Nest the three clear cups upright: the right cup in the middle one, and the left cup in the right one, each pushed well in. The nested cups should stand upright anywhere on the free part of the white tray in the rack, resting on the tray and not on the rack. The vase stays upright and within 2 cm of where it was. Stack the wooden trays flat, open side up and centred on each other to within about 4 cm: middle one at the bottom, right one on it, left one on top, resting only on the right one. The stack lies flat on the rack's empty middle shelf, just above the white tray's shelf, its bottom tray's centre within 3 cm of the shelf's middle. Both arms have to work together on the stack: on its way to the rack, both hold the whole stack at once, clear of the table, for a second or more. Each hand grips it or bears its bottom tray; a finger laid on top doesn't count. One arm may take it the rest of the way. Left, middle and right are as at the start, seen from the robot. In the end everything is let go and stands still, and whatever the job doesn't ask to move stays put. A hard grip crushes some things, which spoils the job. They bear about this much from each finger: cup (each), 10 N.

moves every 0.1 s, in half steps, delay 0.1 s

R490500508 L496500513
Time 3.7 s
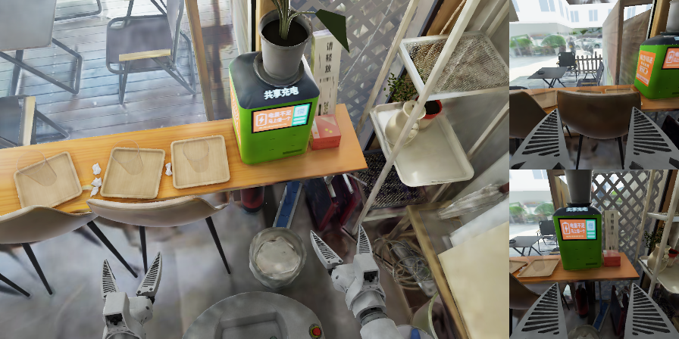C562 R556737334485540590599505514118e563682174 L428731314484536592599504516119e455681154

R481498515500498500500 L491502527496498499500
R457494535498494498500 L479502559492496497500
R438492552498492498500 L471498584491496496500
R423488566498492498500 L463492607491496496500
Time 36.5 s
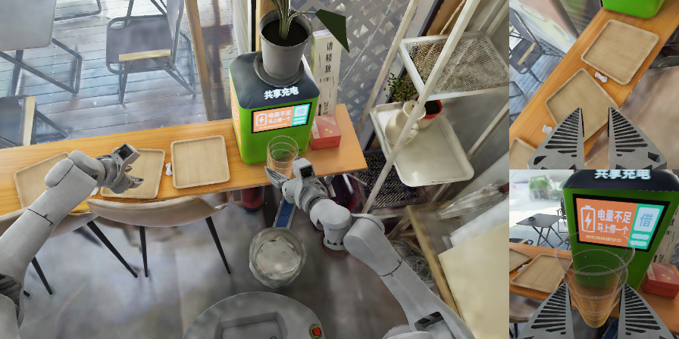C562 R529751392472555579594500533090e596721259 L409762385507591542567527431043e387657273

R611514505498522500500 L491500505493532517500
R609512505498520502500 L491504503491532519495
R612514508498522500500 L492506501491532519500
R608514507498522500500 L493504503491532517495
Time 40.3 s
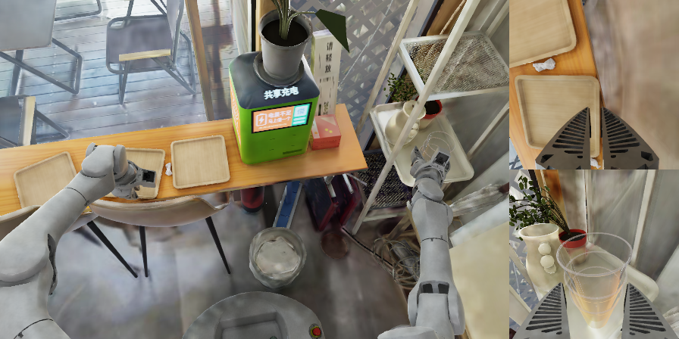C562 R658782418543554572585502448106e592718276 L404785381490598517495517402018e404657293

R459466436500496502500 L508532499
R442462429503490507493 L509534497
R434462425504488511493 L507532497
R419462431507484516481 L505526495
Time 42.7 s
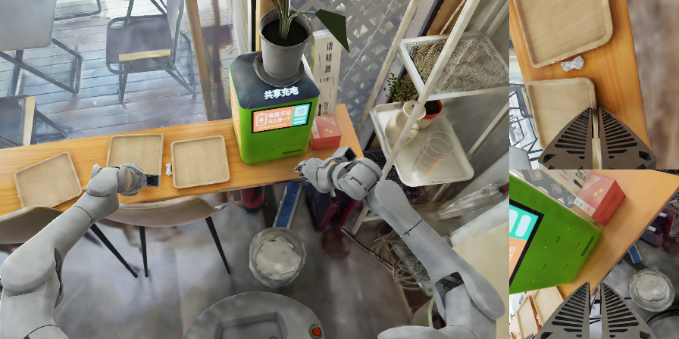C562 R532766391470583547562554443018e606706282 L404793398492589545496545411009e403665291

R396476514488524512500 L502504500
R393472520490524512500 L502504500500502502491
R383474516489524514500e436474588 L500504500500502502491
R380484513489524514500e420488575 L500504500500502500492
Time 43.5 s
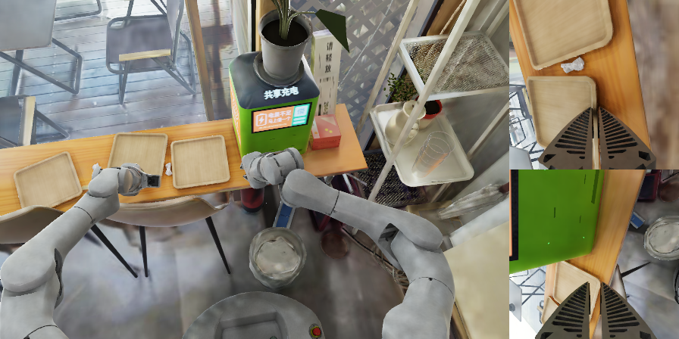C562 R488768393470586541530549418018e579703306 L405793397493589545495545411008e401665289

R376522511496518513500e390504515 L492440501506496501493
R395534508496516511500e405500508 L485430491506490501493
R411542509496512509500 L483428483506482501493e462480463
R445552502497506506500 L482436475504478501493e467488466
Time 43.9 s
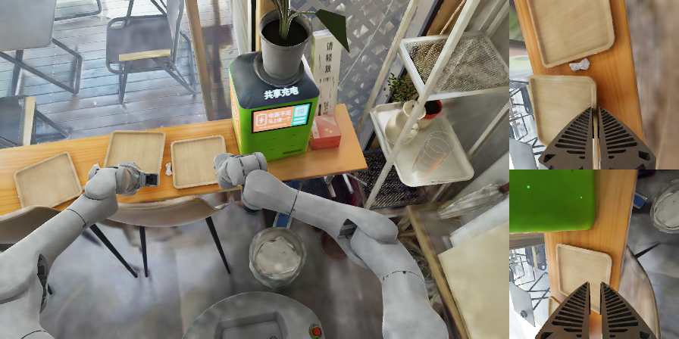C562 R468774396468585543516549414018e561705307 L405781395490587548501548412008e396661285

R469560490 L482456464502478502493
R488554490 L485472471502484502493
R494544491 L490478486502490500493
R495524493 L492486497502494498493
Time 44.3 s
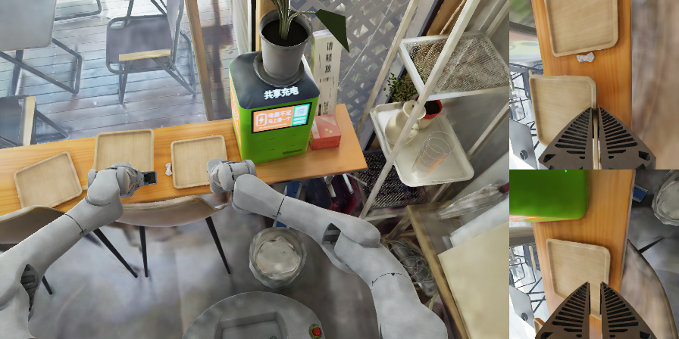C562 R465783396468585542515549414018e554707304 L403775389483587547509548413008e392659281

R497512493 L496490501
R495504495 L495494503
R497504493 L498496502
R497504493 L497496504
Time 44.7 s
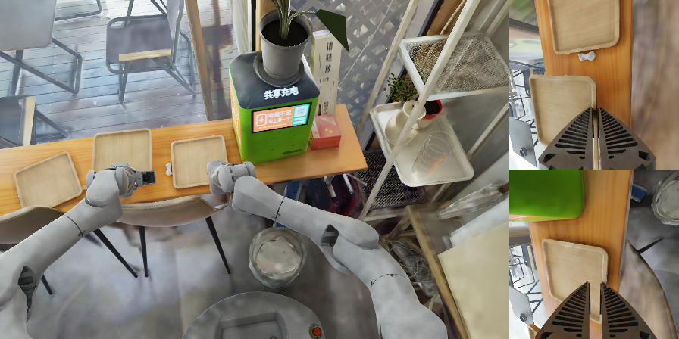C562 R464784396468585542516548414018e554707304 L402774389483587547510549413008e392659280

R497504495 L497496504
L498496502
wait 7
R500504498500502500500
R502508498
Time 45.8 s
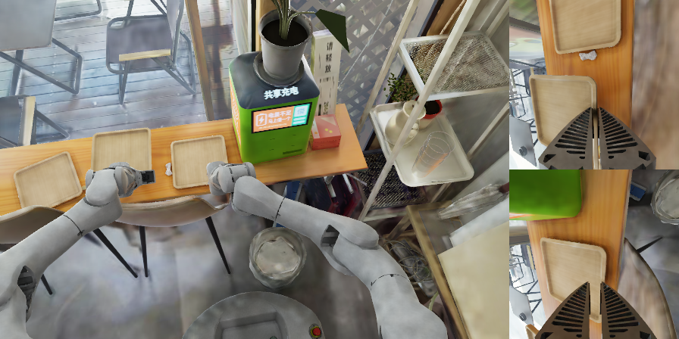C562 R464785395467585542515548414018e553708303 L402774389484587547511549414008e392659280

R506520499
R506526499500502500500
R503528496
R501524496
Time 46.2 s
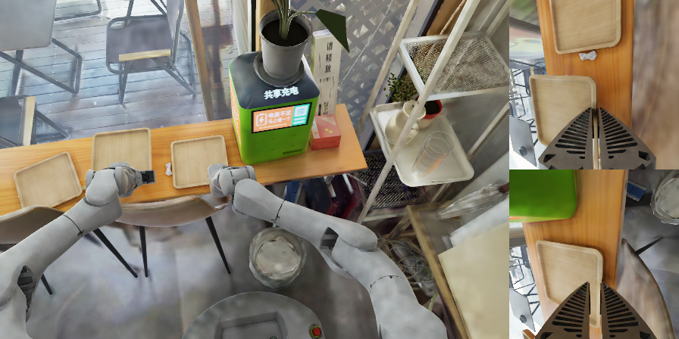C562 R465789395468585542514548414018e553709302 L402774389484587547511549414008e392659280

R500518498
R500512498
R500506502
R499504504
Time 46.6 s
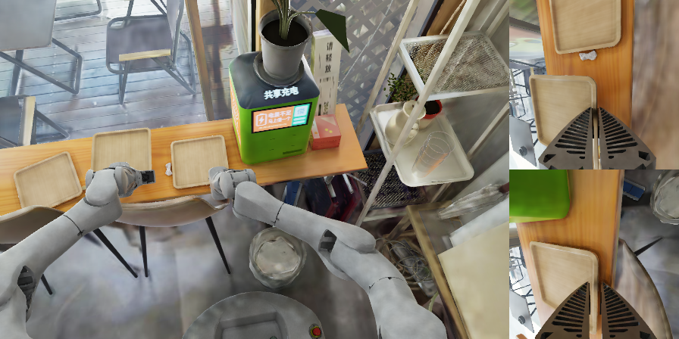C562 R465792395468585542514548413018e552709301 L402774389484587547511549414008e392659280

R499502504500502500492
R499502504502502500492
R499502504500500500495
R504504503
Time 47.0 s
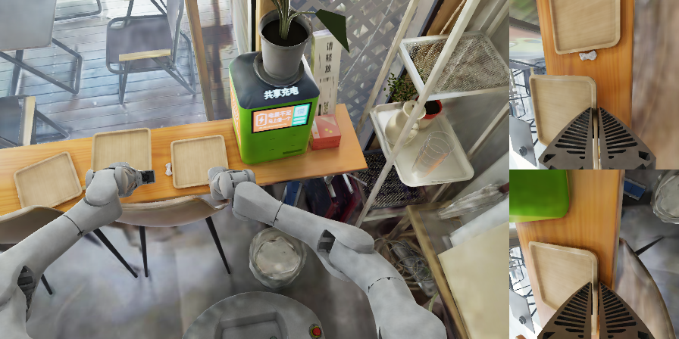C562 R465793395468585542514548414010e551710301 L402774389484587547511549414008e392659280

R500500502500500500490e495504495
R500500502500500500490e495504493
R500502498500500498492
R502500500500500498492
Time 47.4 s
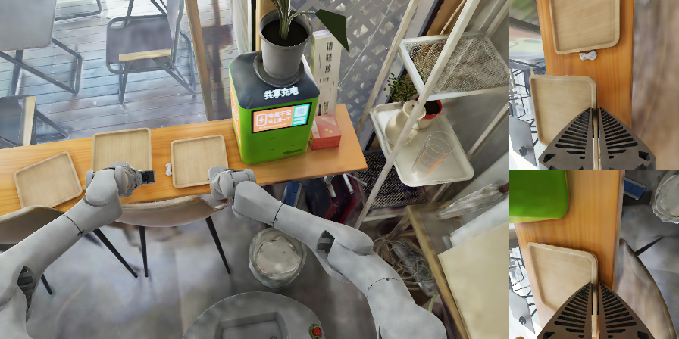C562 R464793395468585542513548413008e551710300 L402774389484587547511549414008e392659280

R502492500500500500492
R502484500
R503466505
R505450509
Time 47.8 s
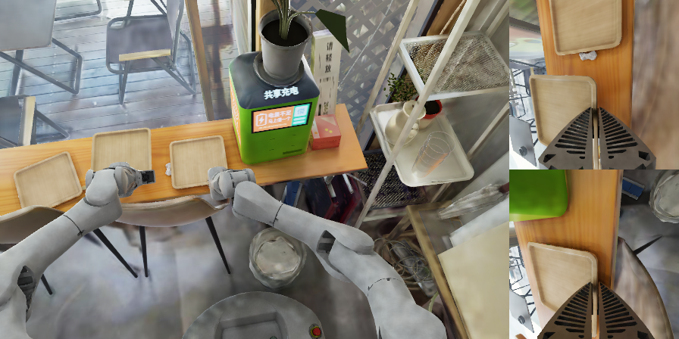C562 R464791394467585541514547413008e552709301 L402774389484587547511549414008e392659280

R504440513
R506438511
R504452511
R504468511
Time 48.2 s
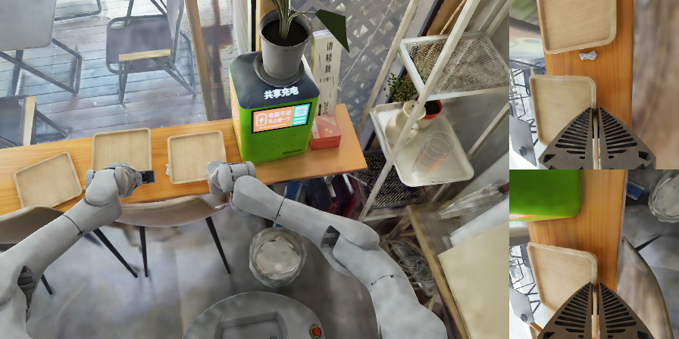C562 R464781394467585541514547413008e554708303 L402774389484587547511549414008e392659280

R505484509
R505492509e506492509
R505496507e505494507
R502492511
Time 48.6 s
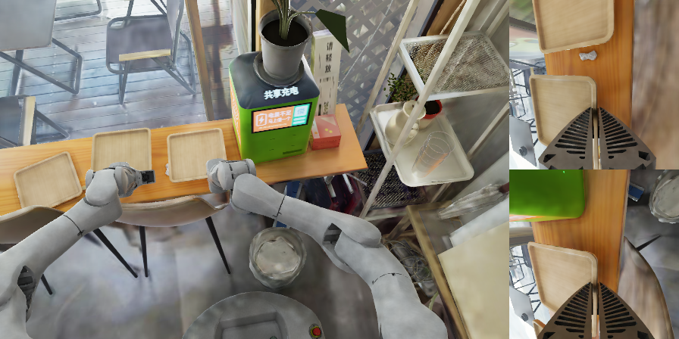C562 R464779394468585541514547413008e555706305 L402774389484587547511549414008e392659280

R503494509
R503494509
R501496506
R501496504
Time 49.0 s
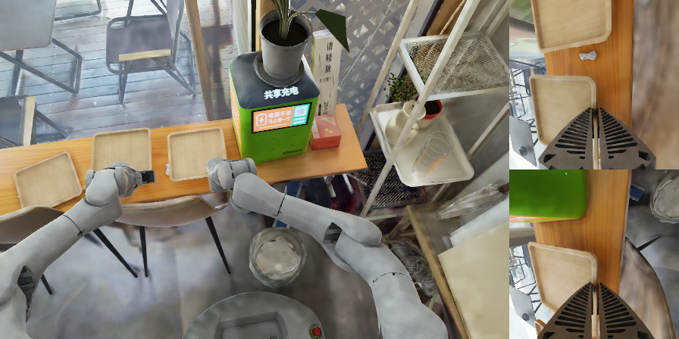C562 R465779395468585542514548413008e555706305 L402774389484587547511549414008e392659280

hold
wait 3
R500498498506500501492
R501498496510500500492
R505504481518500501492
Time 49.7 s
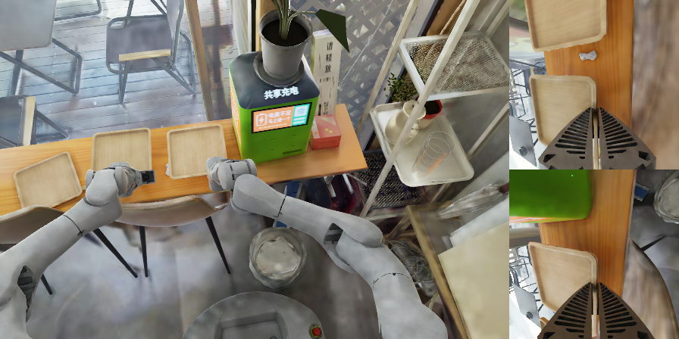C562 R464777396467583546513552415008e557708303 L402774389484587547511549414008e392659280

R508504475528500505492
R512508466532500506492
R513510460534500504492
R511510459536500504492
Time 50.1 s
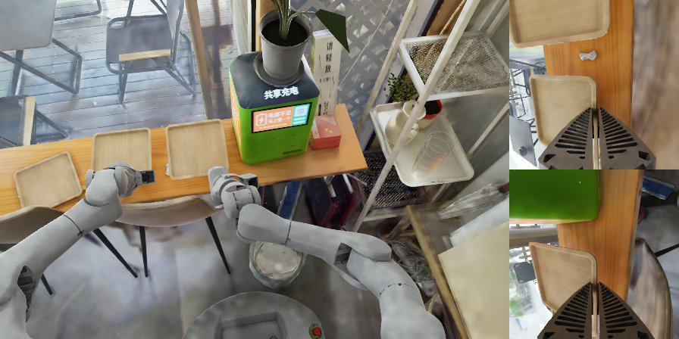C562 R466774393465568565510572431008e564716293 L402774389484587547511549414008e392659280

R511510459533500506492
R511512459533500506492
R509512459533500506492
R506512456534500504492 L512502502
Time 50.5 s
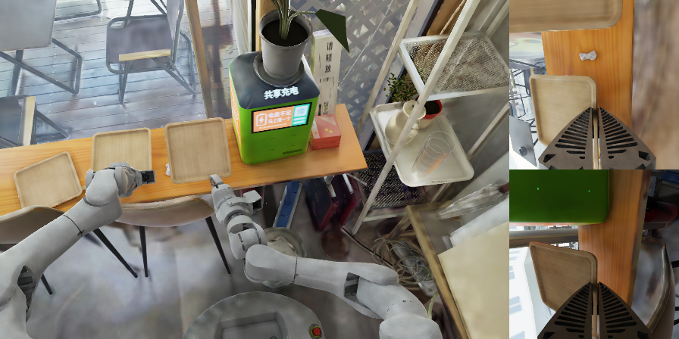C562 R468772389462545581506588453008e570724278 L402774389484587547511549414008e392659281

R508512457534500504492e500528409 L525502506
R508510457533498506492e493524411 L561506513
R510516455533498506492 L589510516502500500493
R541516465532500506492 L613514518
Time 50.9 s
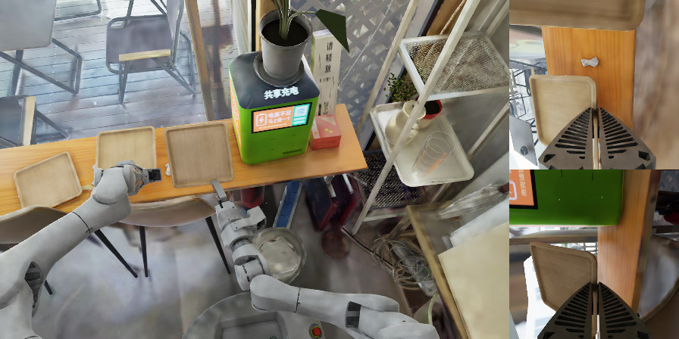C562 R471771383462520590502598480008e571728263 L410774392482586548512550414008e396661285

R568512473528500505492 L621518517
R597518489512500500492 L624516522502502500493
R612522499 L624516520e575542548
R620512509 L624518520502502500493e579542545
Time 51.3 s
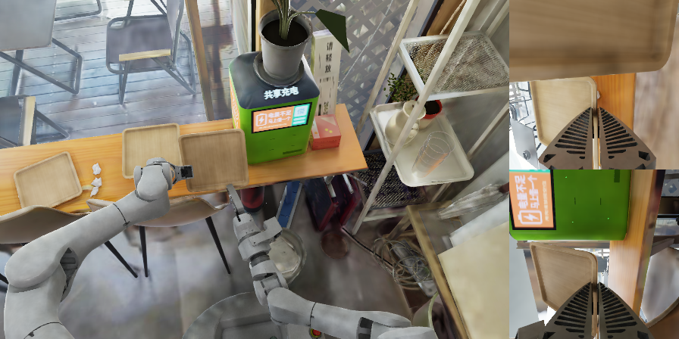C562 R488770382462507592500600492008e579728255 L433776397482585549512551415008e408666294

R618514509e579478469 L623522516
R618514509e571476468 L623518518502502502493
R612520497 L622512524
R613518502 L614520498504502503493
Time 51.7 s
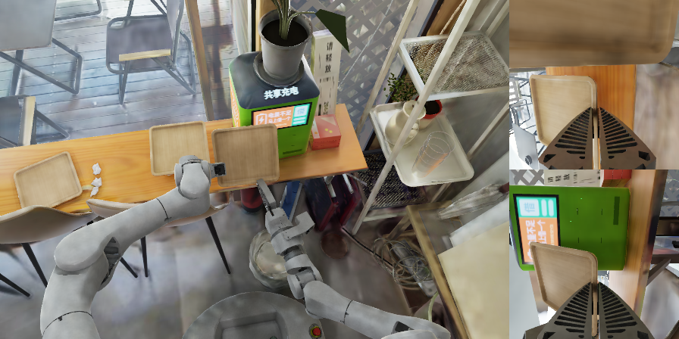C562 R512770386462507592500600493008e594723252 L455779400481585550512552415008e424672301

R617512506 L606526474
R617512506 L579536441
R615512506e548468484 L556538425
R610514507e537472484 L541540418
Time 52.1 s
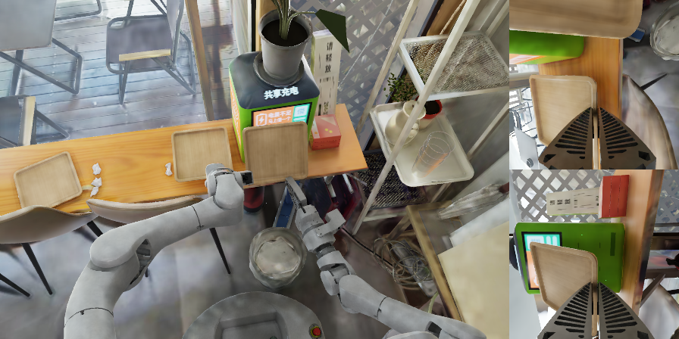C562 R535769390462506592500600493008e606716251 L471784392481584551511554416008e435679302

R600522499 L535540419
R573518499 L523542441
R549510500 L515552450e509570459
R523508498 L512544466
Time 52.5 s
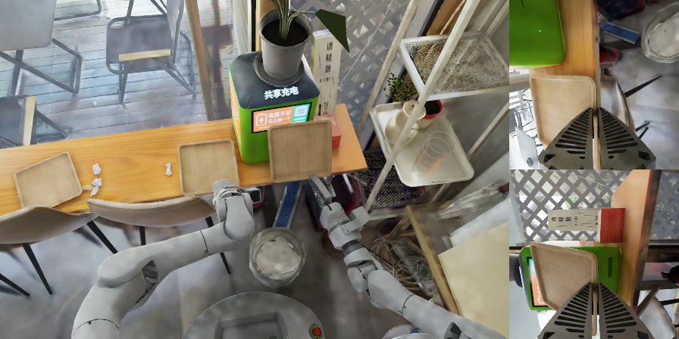C562 R550771391461507592501600492008e612712250 L475789382481583552511554417008e435690296

R511506498 L508528487
R505506497 L507514497
R502506498 L506510501
R502504498 L506506501500502500514e504520487
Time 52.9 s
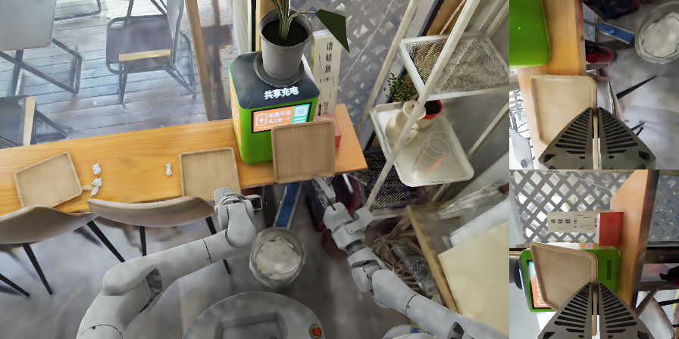C562 R551771391461508592501600492008e613711250 L475793381481584551511553416008e436695294

L506504499500502500507e503522484
L508510489498502500513
L508504491498502500506
L506500499
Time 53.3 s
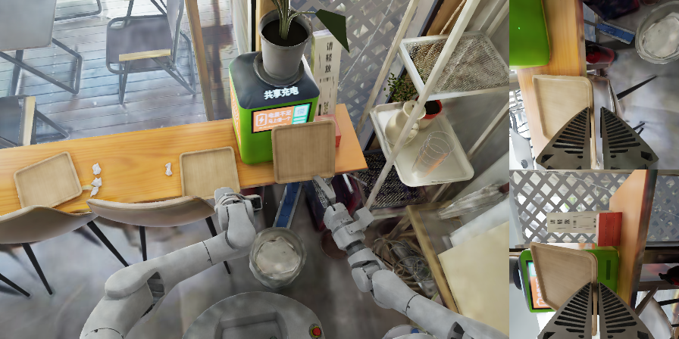C562 R551772390461508592501600491008e613711250 L476793380481584551511553416020e436697292

Le501508494
hold
L505506493
L505504495
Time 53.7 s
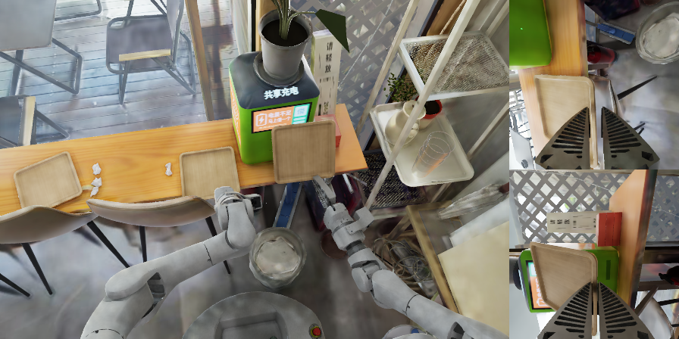C562 R551772390461508592501600491008e613711250 L476793381481584551511553416020e436697292

L505504497
L502502498
hold
hold
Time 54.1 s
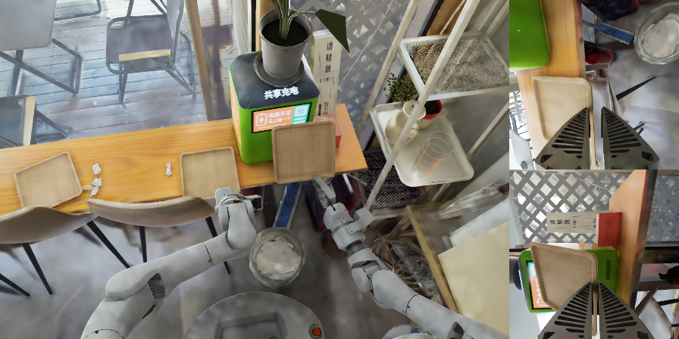C562 R551772390461508592501600491008e613711250 L476793381481584551510553416020e436698292

hold
L500486498501502496500
L503474494501504494500
L485454518501502494500
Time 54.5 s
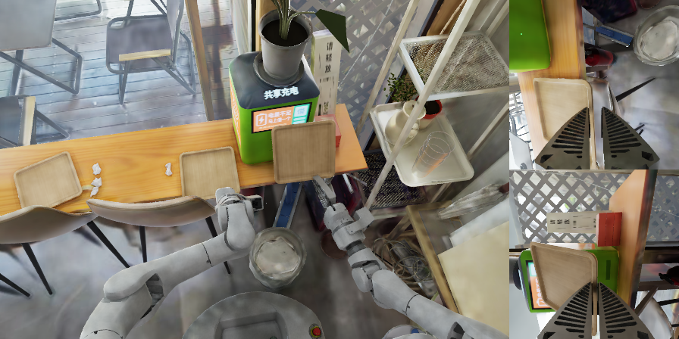C562 R551772390461508592501600491008e613711250 L478791379484585551510553416020e433697292

L470438541503502492500
R486500498 L453446573503500494500e470474507
R472500497 L442466587498496500500e493472517
R435502490 L423476580498494502500
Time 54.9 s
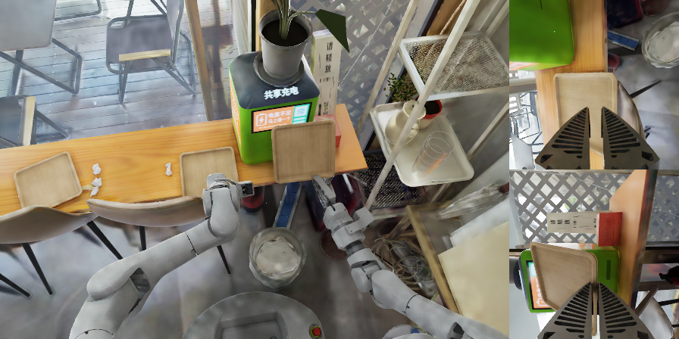C562 R550772390462508592500600491008e611712250 L469781392486584552512553416020e427692293

R407498488 L419474567498494502500
R388494488 L395480532498490502500
R382492489 L383484506498488502500
R378490489e427546487 L378492489498488502500
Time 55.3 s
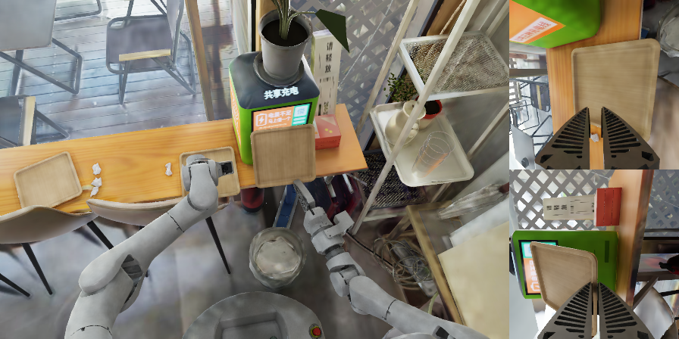C562 R530773386461509592501600491008e603718248 L450777400483585550517552416020e422688293

R378488491e419546486 L379492485498490502500
R379494485 L378496480498490502500
R379498485 L378496478496488501500
R382490491 L378498478496488501500
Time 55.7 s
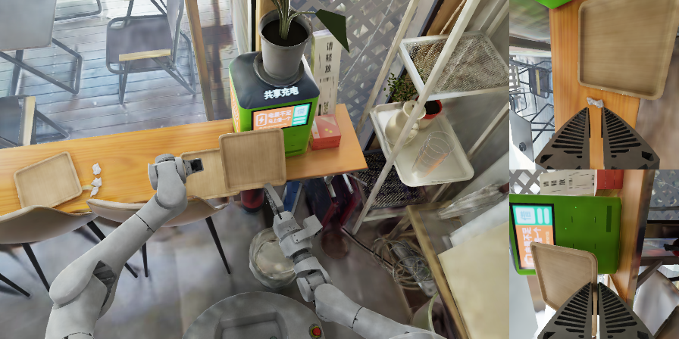C562 R506773383461509592501600491008e588725247 L427775398478585548522552417020e410685287

R381488493 L380496481498490502500
R380488491e399522496 L380496479498490502500
R380488491e394516493 L380496479496488501500e456470474
R393496487488500500492 L380496481496488501500e461468477
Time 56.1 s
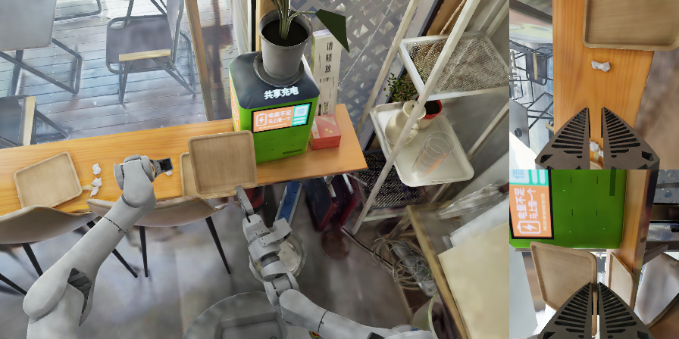C562 R483773380461509592501600491008e573729247 L404775394474586544528550418020e401681281

R406498490476500498492 L374486488500488502500
R449488501470500497492 L375486484500490502500
R479486504466500498492 L378490478498490502500
R501486506466502496492e508500522 L381496473498488500500
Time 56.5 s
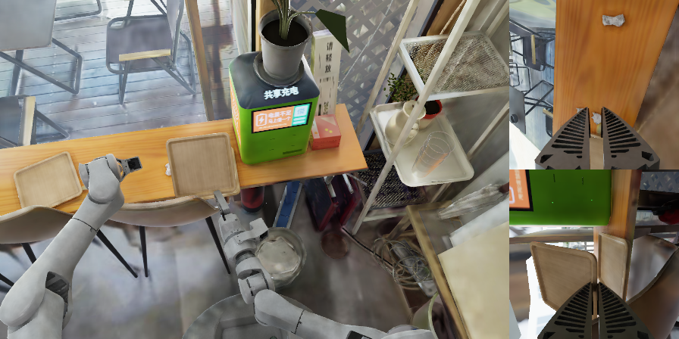C562 R471775378461531587503595468008e566730249 L380773391470586541532550419020e395677277

R505488507467500494492e501498529 L384498469498488500500
R507490507466500496492 L383500463498490502500
R507490507466500496492 L385504459498490502500
R506490509465502494492 L397518462498492500500
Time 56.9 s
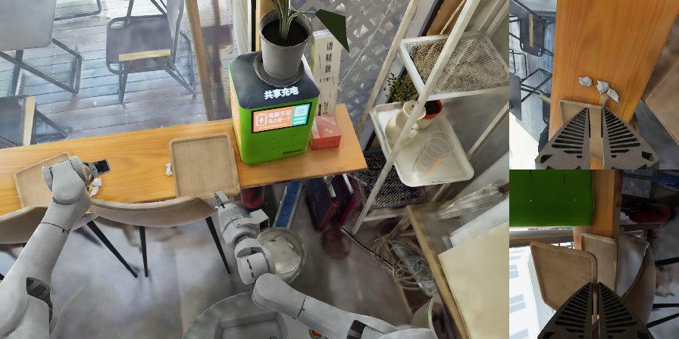C562 R472777377463554575507583444008e566729257 L357772385466586538537549421020e391674273

R505490509464502496493 L411530464498492500500
R502484511464502496493 L445546476
R501488508464500496493 L476556488
R500486512468500496493 L501552496
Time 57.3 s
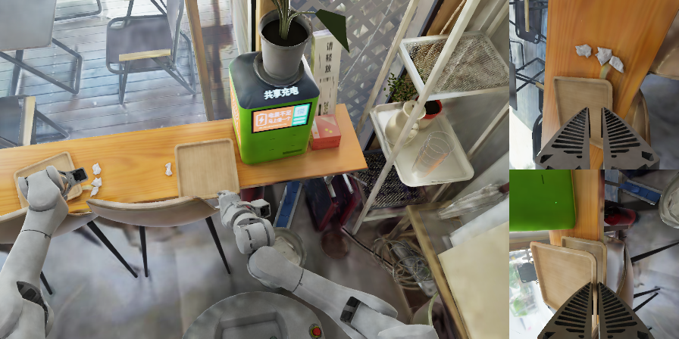C562 R474778376466575557510563423008e564726271 L344780380464586536540549422020e391674272

R502488511470500497493 L507544497
R507486516480502497493 L508524499
R520478536492504497493 L506512499
R507488516 L504504501
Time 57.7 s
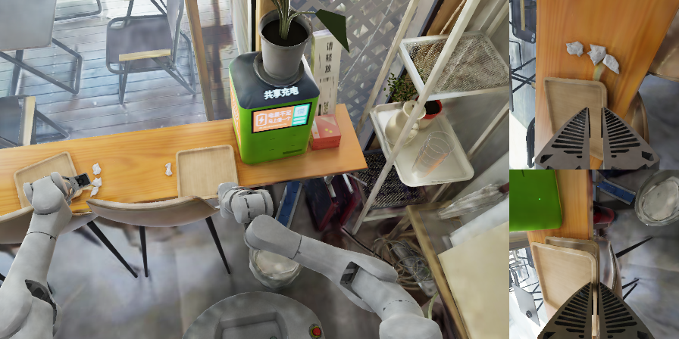C562 R474777377467584544511550414008e565720287 L344785380465586536540549422020e392676274

R503496505e505488519 L504504501
Re504492513 L506502501
R501492506 L506502501
R499494504
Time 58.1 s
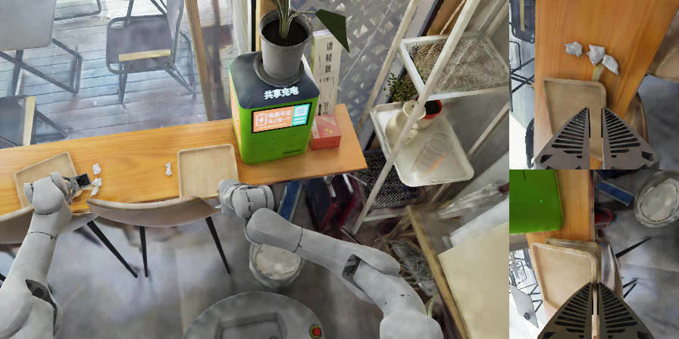C562 R474777377467584543512549413008e566718290 L345785380465587536540548422020e393676274

R500496502
R500496502
hold
hold
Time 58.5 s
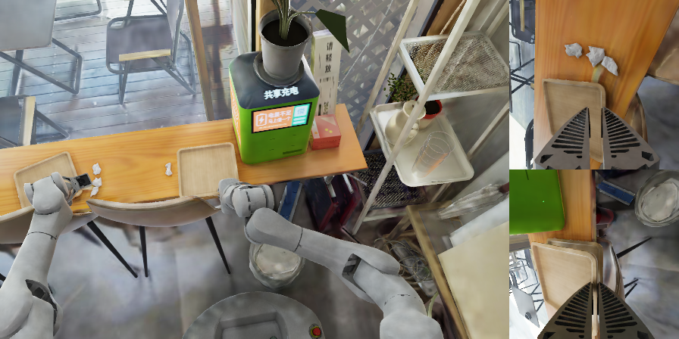C562 R474777378467584544511549414008e566718290 L345785380465587536540548422020e393676274

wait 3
R500512502 L500504500
R501522504 L502508500
R499540504498498500493 L506520501
R497552506498496500493e509496506 L510528502500498500500
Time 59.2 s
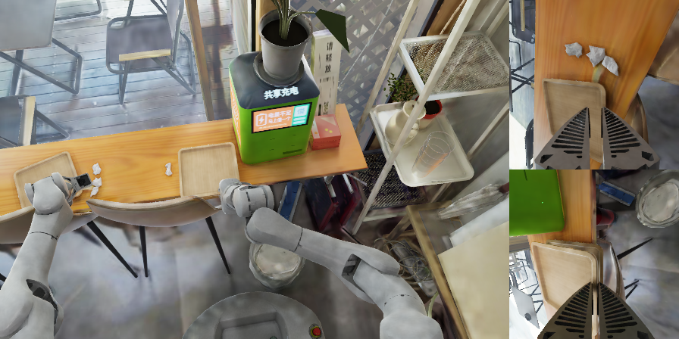C562 R475780379468584544512549414008e566718290 L345786380465586536540549423020e393677274

R497546504e512492512 L510532500
R505528515 L506530499
R502516513 L505524497
R500500500 L500500500500500500500
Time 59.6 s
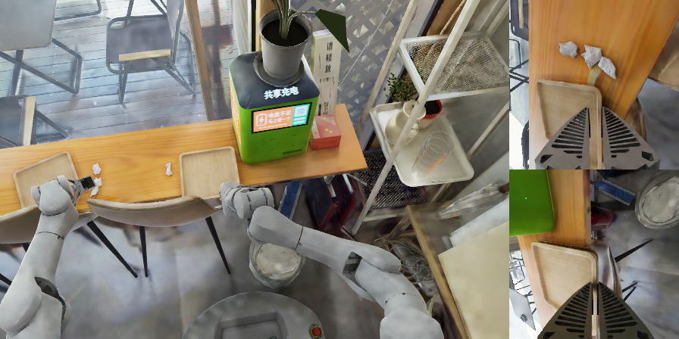C562 R475787380468584543513549414008e567718291 L345790381464586536541549423020e395679276

R500500500 L500500500
R502502502
R502504502
hold
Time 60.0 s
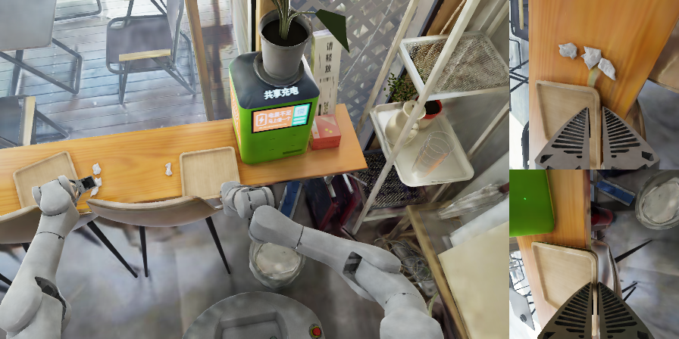C562 R475787380467584543513549414008e567718291 L346790381464586536541549423020e395679276

hold
hold
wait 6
R498502498 L497506504500500500480
R495504495 L497514506500500500480
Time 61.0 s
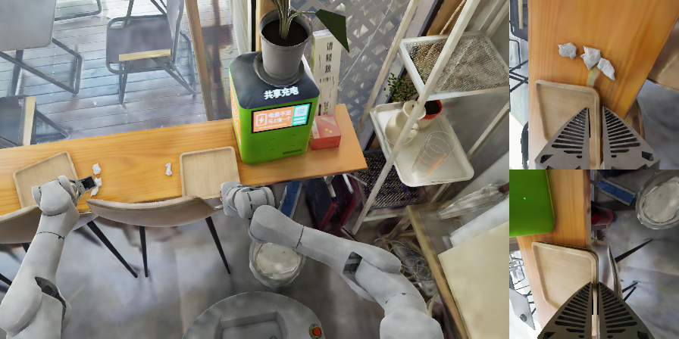C562 R475788380467584543513549414008e567718291 L345791380464586536542549423004e395679276

R495506495 L505516507
R497508495e508492514 L508514503
R500500500 L500500500500500500500
R500500500 L500500500
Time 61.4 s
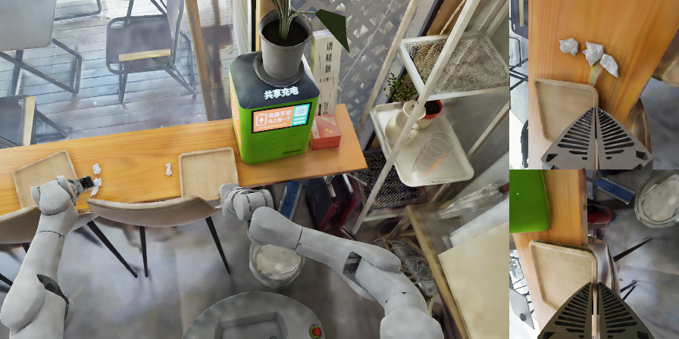C562 R475789380467584542513549414008e567717292 L344791381464586536542550424000e396679277

R497502495
R495502495
L504502503
L504502503
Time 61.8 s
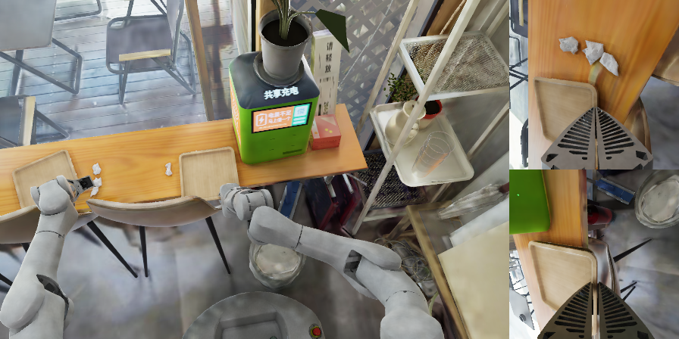C562 R474789379467584542513549414008e567717292 L343791380463586536542550424000e396679277

L504502503
L504502503
hold
hold
